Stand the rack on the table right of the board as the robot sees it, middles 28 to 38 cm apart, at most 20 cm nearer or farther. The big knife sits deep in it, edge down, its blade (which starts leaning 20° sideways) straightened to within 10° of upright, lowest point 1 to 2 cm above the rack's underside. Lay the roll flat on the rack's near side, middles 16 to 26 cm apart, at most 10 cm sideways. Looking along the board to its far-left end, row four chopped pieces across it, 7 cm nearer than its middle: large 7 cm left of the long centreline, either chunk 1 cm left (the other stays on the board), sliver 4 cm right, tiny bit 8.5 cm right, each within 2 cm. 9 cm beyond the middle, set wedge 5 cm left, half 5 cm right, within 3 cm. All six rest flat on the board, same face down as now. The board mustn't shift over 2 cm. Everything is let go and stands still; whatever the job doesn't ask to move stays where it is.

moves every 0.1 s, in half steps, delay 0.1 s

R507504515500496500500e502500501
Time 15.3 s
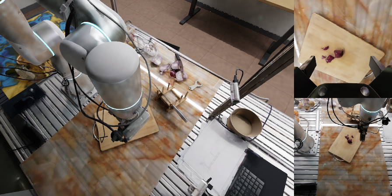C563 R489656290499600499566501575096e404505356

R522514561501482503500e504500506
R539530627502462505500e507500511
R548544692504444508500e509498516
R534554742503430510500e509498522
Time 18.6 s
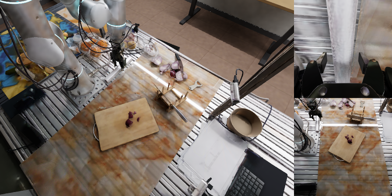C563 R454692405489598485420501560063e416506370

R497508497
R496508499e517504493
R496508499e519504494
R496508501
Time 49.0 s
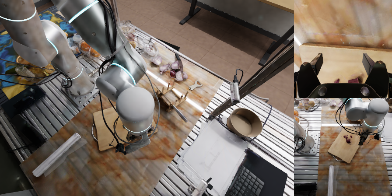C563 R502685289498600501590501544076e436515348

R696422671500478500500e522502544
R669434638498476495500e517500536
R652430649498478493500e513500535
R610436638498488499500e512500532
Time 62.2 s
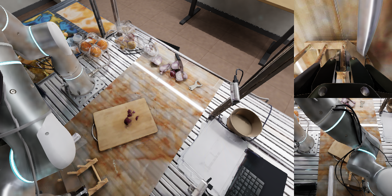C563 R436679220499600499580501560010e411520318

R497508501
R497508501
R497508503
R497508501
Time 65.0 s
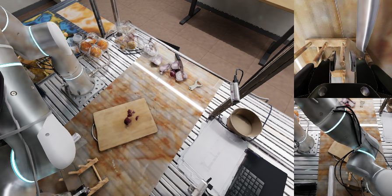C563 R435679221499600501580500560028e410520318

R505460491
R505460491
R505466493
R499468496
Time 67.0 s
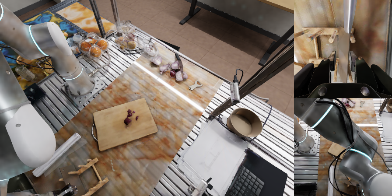C563 R427669223500600500579500562028e405516325

R494496500
R494496500
R494496500
R492496497
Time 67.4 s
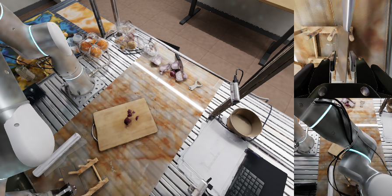C563 R426669223500600500579500562028e404516325

R492496497500498500500
R492496499
R492496499
R496496499
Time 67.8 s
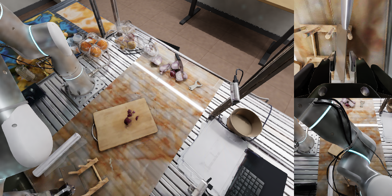C563 R425670223500600500578500563028e404515325

R498496499
R498496499
R499496497
R499496497
R501496498
R501496498
R501496498
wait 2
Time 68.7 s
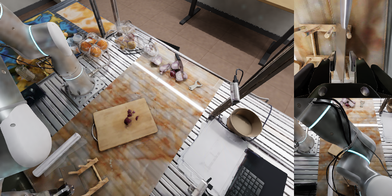C563 R424669223500600500578500563028e404515325

hold
R501512498
R503524499
R501526503
R500530506
R502532505
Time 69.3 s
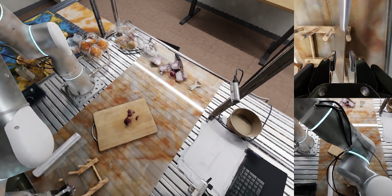C563 R425672222500600499578501562028e404516324

R502534507
R501534509
R502530507
R502528507
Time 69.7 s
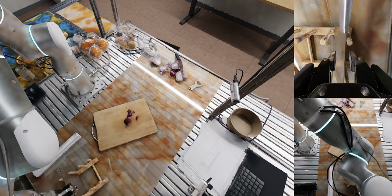C563 R425677222500600499578501562028e405518321

R502526507
R502524507
R500522506
R501518504
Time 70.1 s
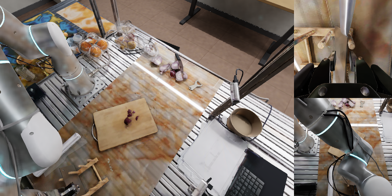C563 R425680222500600499578501563028e406519320

R504516508
R505514508
R505512508
R505510508499498502500
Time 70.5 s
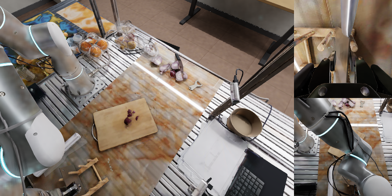C563 R425682223500600499578500562028e407520319

R507506509499498504500
R509506512498498506500
R507502509
R505504510497500503500
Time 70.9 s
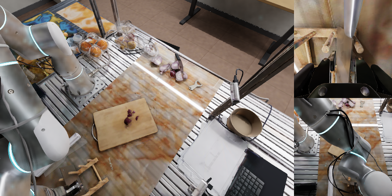C563 R427683224498600498578503563028e408519319

R502504507
R503504510499498504500
R504502508
R506502506499498504500
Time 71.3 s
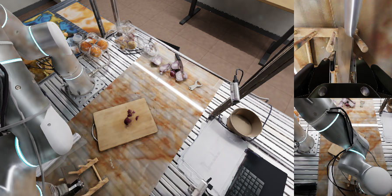C563 R427683225496600496578506563028e410519321

R506502506496500505500
R505502508
R505504510499498504500
R502504507
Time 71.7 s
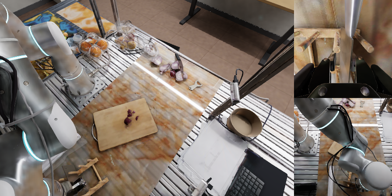C563 R429683225493600494577509563028e411518322

R504502506499500504500
R502502505
hold
hold
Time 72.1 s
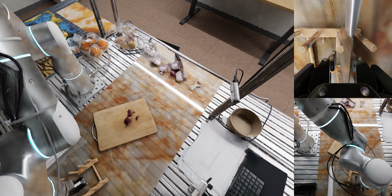C563 R429683226491599493577511562028e412518322

hold
R500500500500500500472
R500500500500500500472
R500500500500500500474
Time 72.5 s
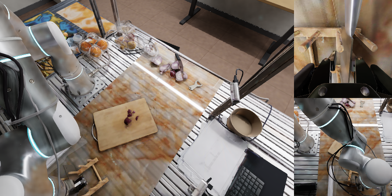C563 R429683226491599493577511562018e412518322

R500500500500500500492
hold
hold
hold
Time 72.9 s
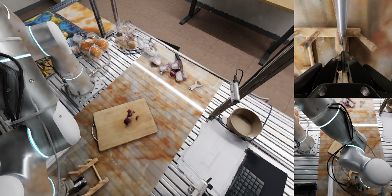C563 R429683226491599493577511562005e412518322

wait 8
R500500500500500500540
R500500500500500500540
R500500500500500500540
R500500500500500500531
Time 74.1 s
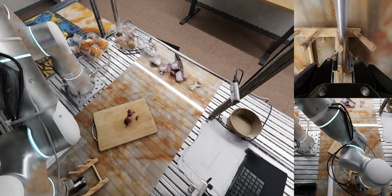C563 R429683226491599493577511562026e412518322

R500500500500500500517
R500500500500500500505
hold
hold
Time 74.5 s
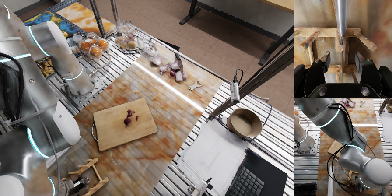C563 R429683226491599493577511562051e412518323

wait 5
R502488501
R502476501
R504468499
R507466498
R509466499
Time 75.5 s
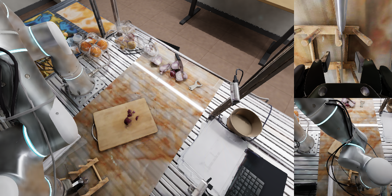C563 R429679227491599494577511562051e411517325

R508466501
R507470498
R507470498
R505470498
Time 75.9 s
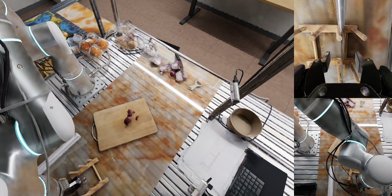C563 R429674227491599494577511562051e409514328

R505466498
R505466498
R505476498
R505476498
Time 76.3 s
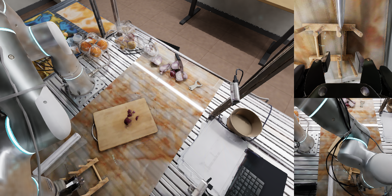C563 R429668227491599494578511562051e408513331

R503474499
R505466498
R506464496
R506476496
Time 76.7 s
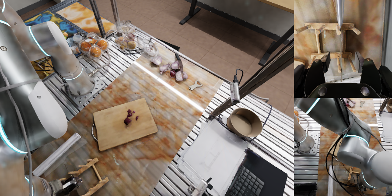C563 R429663227491599494577511562051e406512334

R504488495
hold
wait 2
R540512530501496498500e504498508
R629544613506488496500e517494523
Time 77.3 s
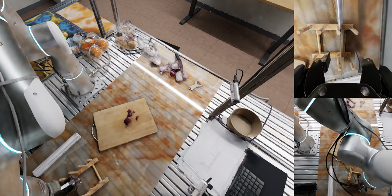C563 R430661227491599493578511562051e406511335

R716582731515476495500e529488543
R658568693513476498500e523492532
R629574742515474501500e519490541
R609578786512480502500e518488551
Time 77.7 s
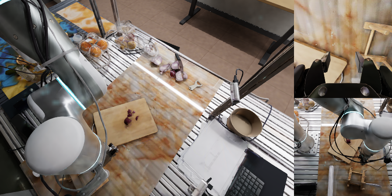C563 R463671259496600498571504570051e410510341

R576562736511474504500e514492539
R519554705512476509500e506494530
R499536638507492505500e503496522
R503524599505488504500e503496516
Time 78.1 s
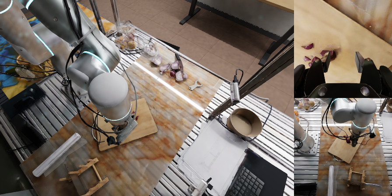C563 R477682300494600504563501578051e412508348

R491510531
R494502500
R496502501
R496502501
R496502501
R496502501
R496502501
hold
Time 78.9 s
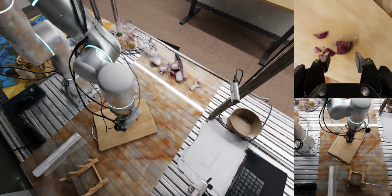C563 R476684308493600505560500580051e413508349

hold
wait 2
R502506501
R502514501
R497520501
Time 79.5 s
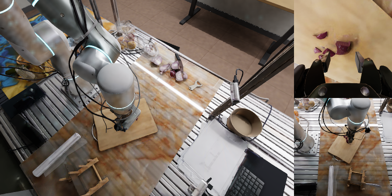C563 R477684308493600505560500580051e413508349

R495520502
R495518502
R497516503
R497514503
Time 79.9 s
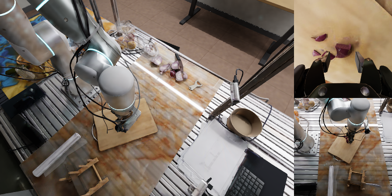C563 R477687308493600505560500580051e415509347

R497514501
R497512501
R496512501
R497510501
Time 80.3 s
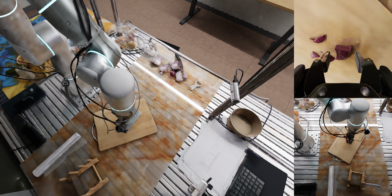C563 R477689308493600505560500580051e417509346

R497510501
R497510501
R497510503
R497510503
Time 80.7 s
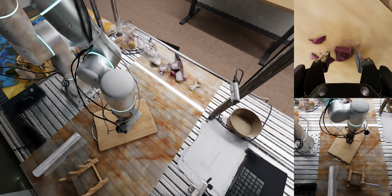C563 R477690308493600505560500580051e418510346

R497508501
R497508501
R497510501
R497510501
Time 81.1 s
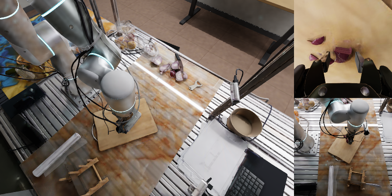C563 R477692308493600505560500580051e419510345

R497510501
R497508501
R497506501
R497504501
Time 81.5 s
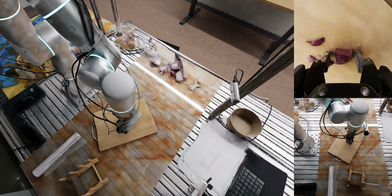C563 R477693308493600505560500580051e420511344

hold
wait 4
R500500500500500500470
R500500500498500499470
R500500500498500499472
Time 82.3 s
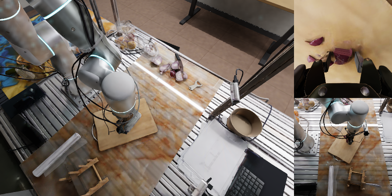C563 R477693308493600505560500580040e421511344

R497500501500498500489
R500498500500500500489
R500498500500500500489
hold
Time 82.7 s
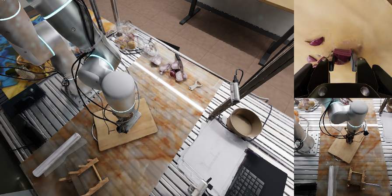C563 R476693309493600504560501580032e421511344

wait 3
R501494498
R501488498
R503478499
R507470498
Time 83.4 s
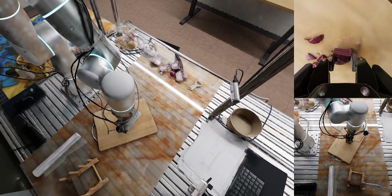C563 R475692309492600505560501580032e419510345

R510466497
R510466497
R508472496
R508482496
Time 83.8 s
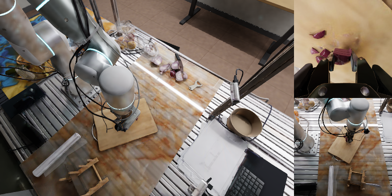C563 R475687309492600505560501580032e415508348

R508492496
R505498498
R503498499
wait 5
R467504509502500501490e480496503
R387512536505500504490e439488516
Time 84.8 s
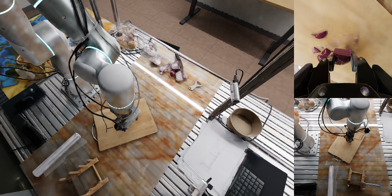C563 R475685309493600505560501580032e412508350

R318522562508502507490e410482538
R325524566507502509490e423486542
R402516541504500508490e461494524
R471506515
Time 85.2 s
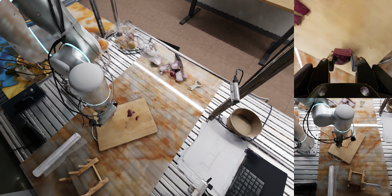C563 R449688317490599509561499580032e400505354

hold
hold
hold
R499504502
R499506502
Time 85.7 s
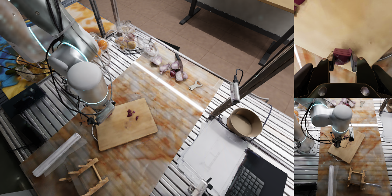C563 R448688318489599508560500580032e399505355

R497508503
R495510502
R495510502
R495508502
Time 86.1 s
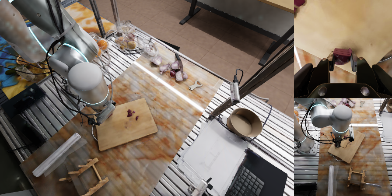C563 R448689318489599508560500580032e400506353

R497508503
R497508501
R497508503
R497508503
